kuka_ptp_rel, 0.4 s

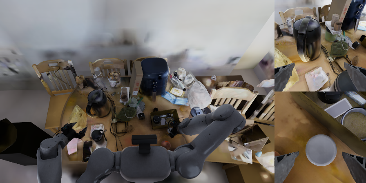R joints 37 -44 -92 -124 92 3 -6, 292 -225 65, 23 26 -94, 74 -67 0, 71. L joints -2 55 6 -127 -63 25 -46, 249 403 305, 75 -32 -57, -37 -93 3, 83. Camera -148 17 1300, 55 2 -83, -1 -100 -2

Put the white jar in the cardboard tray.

R: PTP_REL {A1 -1.65, A2 -0.11, A3 1.05, A4 0.69, A5 0.08, A6 -0.20, A7 -0.46}
R: GRIP(72.4)
